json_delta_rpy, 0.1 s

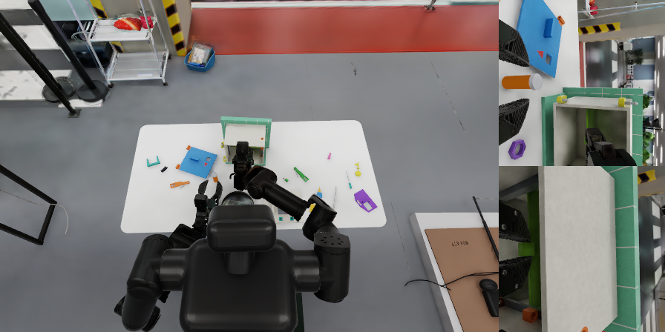R 613 7 106, 87 -5 -49, -6 -100 0, 18. L 452 154 73, 96 -9 -26, -9 -100 1, 42. Camera -122 -30 1256, 49 1 -87, 1 -100 -1

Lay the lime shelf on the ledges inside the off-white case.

{"right": {"position": {"x": -0.7, "y": 0.2, "z": 0.6}, "rotation": {"roll": 0.1, "pitch": 0.0, "yaw": -0.1}, "grip": 0.00}, "left": {"grip": 0.43}}
